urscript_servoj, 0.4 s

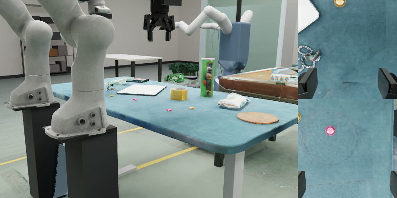R joints 0 -41 0 -153 0 112 46, 331 -253 307, 0 1 -100, -100 3 0, 85. L joints -1 -40 -1 -157 1 117 44, 330 240 279, 1 2 -100, -100 2 -1, 62. Camera -483 -1158 326, 63 75 -22, 77 -64 0
servoj([-0.0073, -0.7188, 0.0021, -2.6705, 0.0086, 1.9570, 0.7996]) # right
rq_move(0) # right
servoj([-0.0208, -0.6970, -0.0207, -2.7344, 0.0121, 2.0451, 0.7621]) # left
rq_move(69) # left

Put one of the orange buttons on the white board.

servoj([-0.0424, -0.6153, -0.0439, -2.8040, -0.0122, 2.1997, 0.7331]) # left
rq_move(120) # left
